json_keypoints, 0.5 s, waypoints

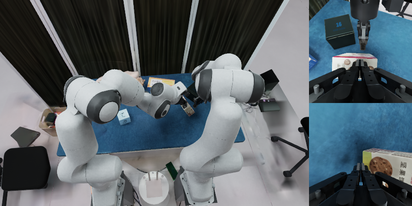R 440 -325 56, -16 37 -92, -37 84 40, 1. L 403 -226 167, 27 -54 -80, -90 -43 -1, 1. Camera -198 -5 1105, 54 -3 -84, -7 -100 -1
{"right": {"points": [459.2, -369.4, 165.7, 444.4, -334.0, 51.5, 436.5, -316.1, 60.0]}, "left": {"points": [371.0, -160.9, 262.7, 393.7, -230.2, 166.8, 412.8, -221.1, 167.1]}}

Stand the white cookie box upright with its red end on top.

{"right": {"points": [459.1, -385.3, 178.7, 441.0, -348.3, 65.5, 433.2, -331.9, 73.9]}, "left": {"points": [381.9, -183.0, 256.0, 406.6, -257.7, 164.8, 425.0, -248.9, 164.9]}}
